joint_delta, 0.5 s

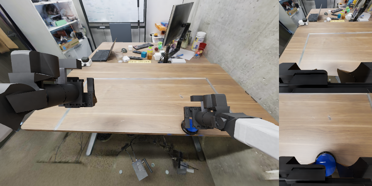R joints 2 87 48 -17 1 1, 334 -241 37, 56 0 -83, 1 -100 0, 74. L joints 1 73 71 -40 -1 0, 343 257 219, 75 2 -66, 2 -100 -1, 73. Camera 98 28 532, 69 2 -73, 2 -100 -1

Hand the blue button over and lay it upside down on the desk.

R501497493502502498484 L500500500500500500490
